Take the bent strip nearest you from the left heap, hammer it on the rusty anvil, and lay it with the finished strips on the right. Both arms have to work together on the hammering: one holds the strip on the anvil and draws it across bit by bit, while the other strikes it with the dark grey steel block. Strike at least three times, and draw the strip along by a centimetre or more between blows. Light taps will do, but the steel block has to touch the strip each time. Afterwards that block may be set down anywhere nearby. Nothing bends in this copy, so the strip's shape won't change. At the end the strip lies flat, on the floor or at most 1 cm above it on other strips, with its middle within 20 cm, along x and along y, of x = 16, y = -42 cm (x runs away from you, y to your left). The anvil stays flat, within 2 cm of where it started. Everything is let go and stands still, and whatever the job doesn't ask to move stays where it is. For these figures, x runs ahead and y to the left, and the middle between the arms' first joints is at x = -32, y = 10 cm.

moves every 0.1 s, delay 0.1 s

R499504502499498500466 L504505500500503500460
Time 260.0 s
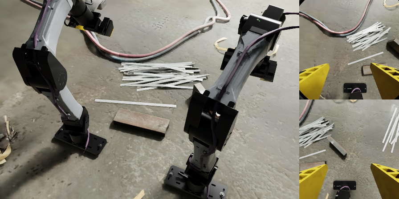C548 R576635396517589541593499463095 L451631450520587546592499460095

R497507505498496500466 L509510501500506499460
R494517510494492500481 L519522502501514499464
R491524516492488500500 L530528503503522497485
R488534522488483500500 L543537505506530495492
R488539526487480499500 L550541507508536494500
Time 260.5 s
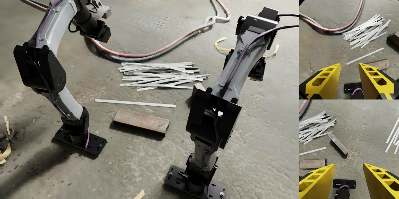C548 R572642399511593535596500472061 L456644449526589537585497447041

R487544529486477498500 L558547510509541492500
R487547530486475498500 L562549512511544491500
R486550531486474498500 L565555514511546490500
R486551532486473498500 L567559514510547490500
R486551530487474498500 L565559514510546489500
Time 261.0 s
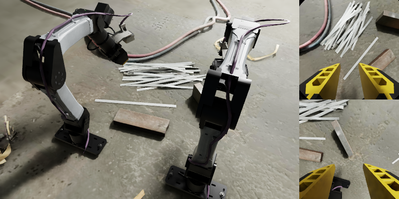C548 R565661410501599517600499503061 L476670449545587518549493413041

R487550529487475498500 L562556513510544488500
R489547524489478498500 L555552510510540488500
R491544521490480498500 L549549507509536488500
R494537515493484498500 L538542504508528490500
R496533511495488499500 L529537502507521491500
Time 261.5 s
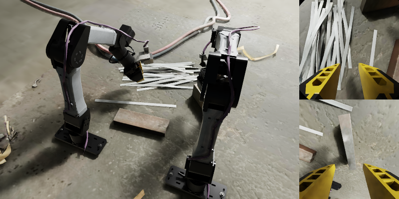C548 R560680420498600501596501529061 L493695453555584497505493400041

R498524506497492499500 L519525501506513492500
R499519502498495499500 L513517500504508493500
R499513500499497499500 L510508499502506494500
R499508499499497499500 L509503498501505495500
R499505499 L508502496500504495500
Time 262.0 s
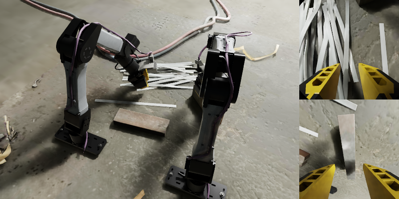C548 R560686421499600500594501533061 L497702454557582497496499400041

R499504499 L507501495499503496500
R498504498 L506502494498503496500
R498504497498498500500 L505502493498503497500
R498504497 L504502494498503497500
R499503498 L503502495498502498500
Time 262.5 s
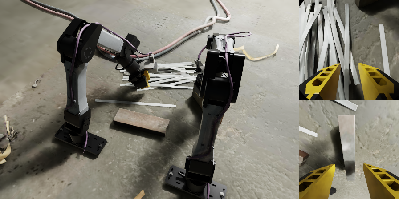C548 R560686421500600500594500535061 L498702454559580496494499400041

R500502498 L502501498
R500502498
hold
hold
hold
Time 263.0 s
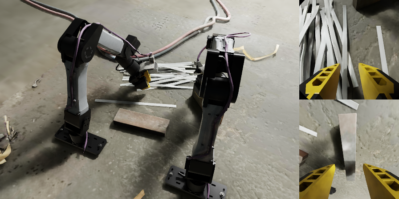C548 R560687421500600499593501536061 L498703453560580494493498400041

hold
R500504501499499500500 L499504502
R501507502500497500500 L498507503
R501517503500496500500 L498510503
R502524503501496500500 L497511503
R502530504 L497511503
R502532506 L498510503
R503526509504500499500 L498510503
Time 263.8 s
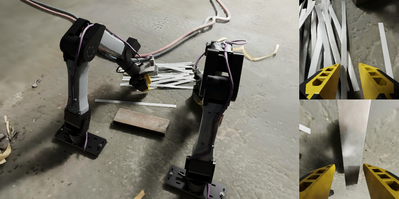C548 R559697419499600495592503539061 L499706453561579493492498400041

R503521510504500499500 L497511503
R503511511505500499500 L493511502
R503504509504500499500 L488511501500497503500
R503500507503500499500 L481511499499497503500
R502499506 L473511497499496504500
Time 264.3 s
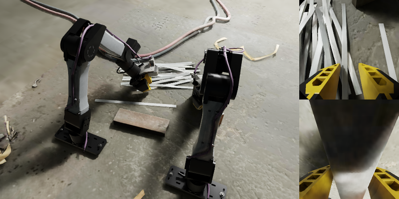C548 R559703420499600496592502539061 L500706453563577494491500400041

R502499505 L464512496498494505500
R502499505 L457512495498493507500
R502499504 L455512495498492508500
R501498504 L457512495498492509500
R501498503 L464511495497494509500
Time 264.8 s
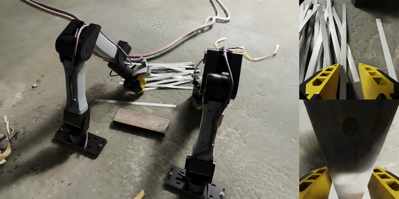C548 R560703421499600497592502540061 L491707453567574497493502400041

R501498502 L468511494497495510500
R501498502501501500460 L474510494497495510460
R501498502501501500460 L478510494497495510460
R501498502501500500460 L481510494497496510481
R500498501501500501471 L483510493496496509488
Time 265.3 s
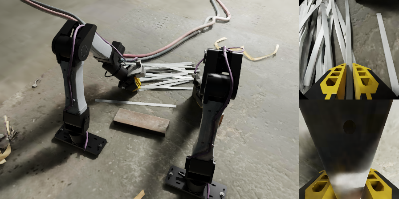C548 R560703421500600498592501539031 L487707453567574499495503400014

R500498501501500501470 L483510493496496509488
R499498501501500501470 L483510493496496509488
R498499501 L481502492496496509490
R498499501 L480495492496496508490
R499499501 L484495494497496507490
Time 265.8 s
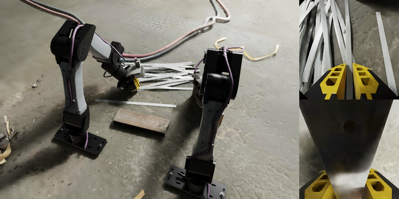C548 R560703421500600498592501539031 L484707451564577498497499400014

R499499501 L491495499500498504490
R499499501 L497496503
R498499501 L499495505
R499499501 L500495505
R499499501 L500495505
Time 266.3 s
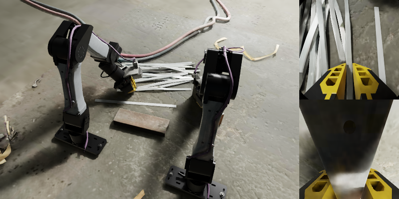C548 R560703421500600498592501539031 L482707449561579497499496400014

R499499501 L500495506
R498499501 L501496506
R499499501 L501496505
R499499501 L501497505
R499499501 L501497504
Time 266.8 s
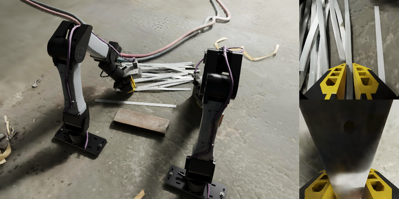C548 R560703421500600498592501539031 L481707449560580497499497400014

R499499501 L502498504
R499499501 L502498503
R499499501 L502498503
R499499501 L502498503
R499499501 L502498503
R499499501 L502498503
L502498503
L502498503
L502498503
L502498502
L502498502
L502498500
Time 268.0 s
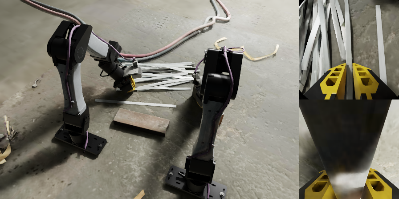C548 R560703421500600498592501539031 L481707450560580499499499400014

L502499500
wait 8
R501494504502500499490 L498495498
R502488507504500498490 L495492496499500498490
R504474514509500497490 L489486493499499497490
R506461521513500496490 L484481489499499496490
R507446528518500495490 L481478480499501495490
R509431534523500493490 L479480471498504495490
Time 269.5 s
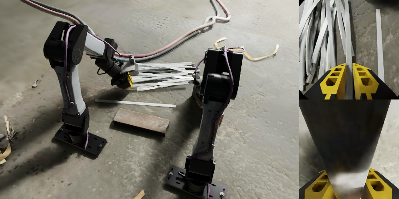C548 R560703421500600498592501539031 L477701451562578504503502400014

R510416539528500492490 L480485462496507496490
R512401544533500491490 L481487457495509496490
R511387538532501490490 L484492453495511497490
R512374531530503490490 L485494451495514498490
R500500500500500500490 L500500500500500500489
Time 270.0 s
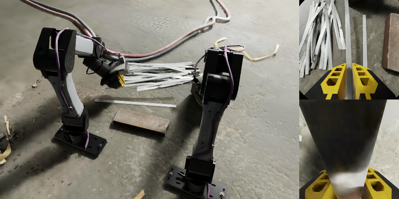C548 R559702424497600502591502542031 L470694442566575500497503400000

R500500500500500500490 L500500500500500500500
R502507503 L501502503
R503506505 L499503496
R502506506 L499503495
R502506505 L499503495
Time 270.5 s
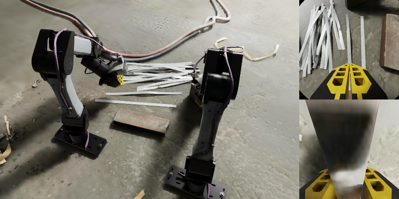C548 R558702423496600501590503543031 L470693443566575502497505400000

R502504504 L499503495
R501502501500500500490 L500503495
R500500500 L500503495
L499503495
L499503496
L499503496
L499503497
L499502497
L499502498
L499502498
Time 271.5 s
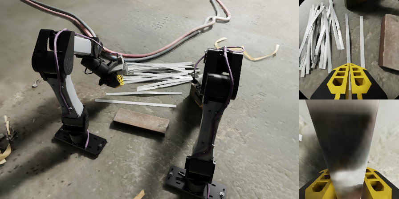C548 R558702423496600501590503543031 L470693442566575501497503400000

L499502499
L500502499
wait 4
L500503501499500504536
L502506501499499507536
L503511503498499512524
L503514505497497515500
L502517509498496516500
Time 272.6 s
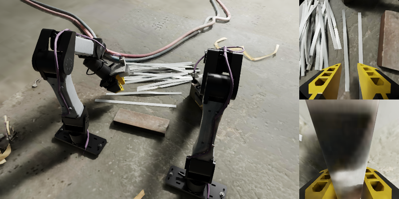C548 R558702423496600501590503543031 L471696440560580496495500400036

L501517513499495515500
L500516515501495512500
L499516515502495508500
L499514515504496505500
L500513513504497503500
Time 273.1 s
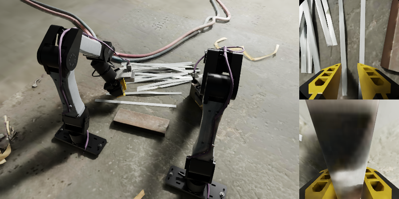C548 R558702423496600501590503543031 L471703440549587494497495400036

L501513509503498502500
L501513507502498501500
L501511506
L501509506
L501507506
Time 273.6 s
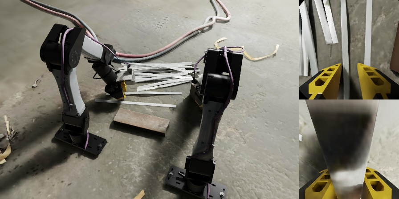C548 R558702423496600501590503543031 L471708442548588496498496400036

L501507506
L500507504
L500507503
L499506502500499502464
L499506502500499502464
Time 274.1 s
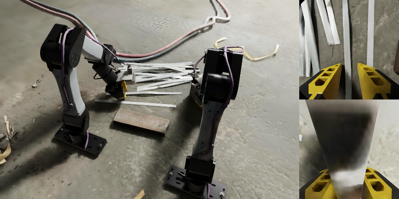C548 R558702423496600501590503543031 L472708444549587498498500400016

L498506500499498502485
L498506499499498503488
L498506499499499503488
L498506499499499503488
L497498499
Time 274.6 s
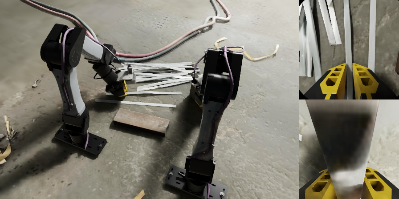C548 R558702423496600501590503543031 L472708444549587498498499400014

L496490499499499502490
L496490499
L497490500
L497490501
L497491502
L497491503
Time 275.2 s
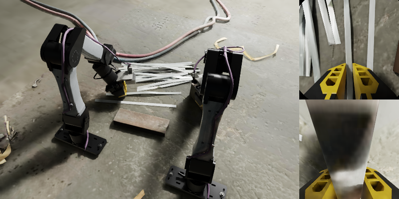C548 R558702423496600501590503543031 L471708443549587497499497400014

L497491503
L498492504
L499493504
L501495505
L502497505503501498490
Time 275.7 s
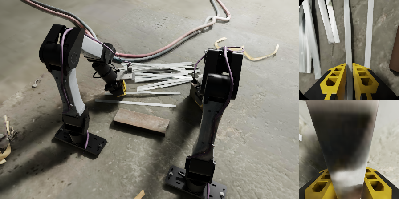C548 R558702423496600501590503543031 L470706442546588497500497400014

L502498504502501498490
L502498503
L503498503
L503498502
L502499502
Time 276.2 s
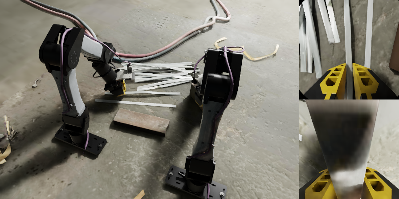C548 R558702423496600501590503543031 L470706443546589497499497400014

L502499501
L502499501
L502499501
L502499501
L502499501
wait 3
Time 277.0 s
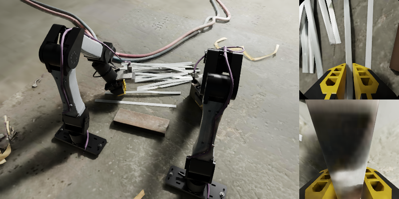C548 R558702423496600501590503543031 L471706443547588497498498400014

hold
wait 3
R501494503500500497490 L499496499
R503488506500500494490 L499492499
R505474513505501493490 L498486496500500498490
R507460519509501492490 L498481492
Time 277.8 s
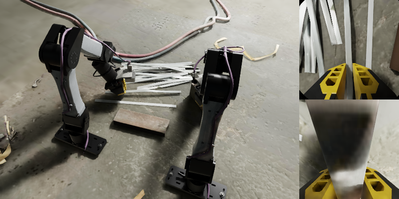C548 R558702423496600501590503543031 L471705444548588498499498400014

R509445526514501491490 L496477486499502497490
R510431532519501490490 L495476482499504497490
R511416537524501489490 L493480477498505497490
R513401541529502488490 L492483472497507498490
R513387535529503489490 L491490466497509499490
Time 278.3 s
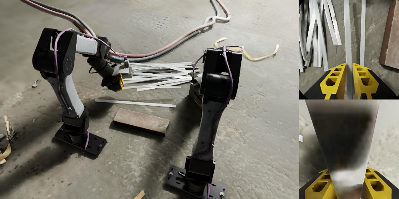C548 R558702424497600503590502544031 L469695440552585499496501400014

R513375527528503489490 L490496460496511499490
R511367517525503490490 L488500454496512500490
R509365508523503490490 L488503450495514500490
R508374502520503491490 L489503450495514500490
R507385498518503491490 L490503451495514500490
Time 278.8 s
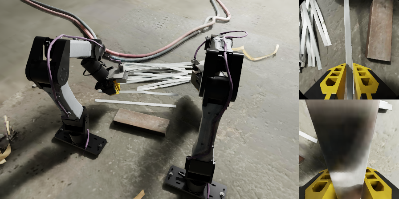C548 R558684428498600509590498545031 L465693429552585494483503401014

R502400494515504492490 L491505455495512501490
R497411491513505493490 L492506457495511501490
R485421489514507494490 L493508462495509502490
R474427489516510495490 L493510465495508502490
R459431487518513497490 L495512471495505503490
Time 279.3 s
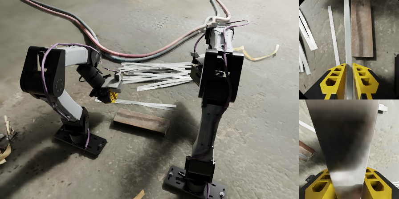C548 R554677425498600502590501544031 L463694419551585488472504404014

R448434482519516499490 L496514474495504504490
R441438475517518501490 L497515479495502504490
R438442473516521503490 L497516483496502504490
R438445473515523505490 L496517488497501504490
R440448476515525506490 L496518490497500504490
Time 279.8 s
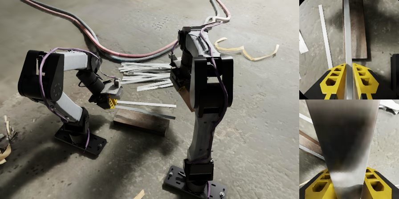C548 R531675416497600503593502537031 L463697414551585486470502405014

R443449479515526506490 L496519491497500504490
R445450482515526507490 L495519490496500505490
R451453486515525508490 L494518491496501505490
R456456490515524508490 L493516492496501505490
R468464498516521508490 L494513491496501504490
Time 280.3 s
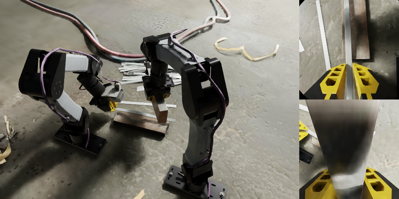C548 R504676405495600500597505522031 L463700415551585487470503405014

R477471504516519507490 L494511490496501504490
R486482512516515506490 L494510489496501504490
R492489518517513505490 L494509488496501504490
R496494521515510503490 L494509488496501504490
R497498522514508502490 L494509487496501504490
